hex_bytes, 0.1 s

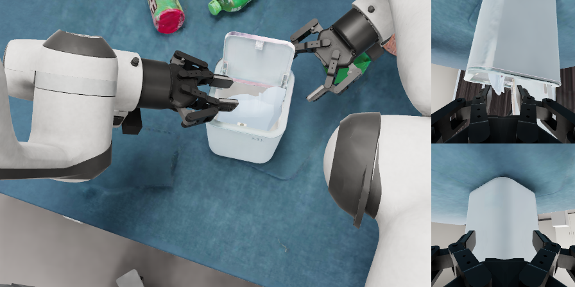R 153 745 412, -75 45 -49, 55 1 -84, 78. L 14 671 345, 88 46 12, -19 11 98, 36. Camera 860, 0 93 36, 100 0 0

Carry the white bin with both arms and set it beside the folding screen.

8008008008008008001488197DD7757D280B7F592E
